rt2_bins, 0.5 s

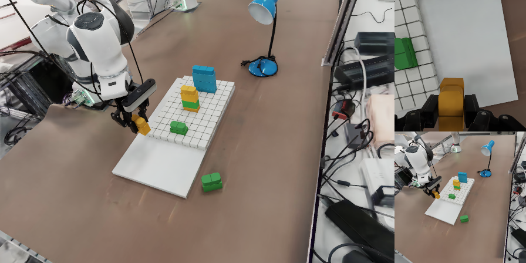R 401 -219 149, 2 0 -100, -22 -98 0, 31. Camera 857 -626 722, -33 57 -75, 92 37 -12

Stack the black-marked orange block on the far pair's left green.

0 183 183 121 128 129 164 255
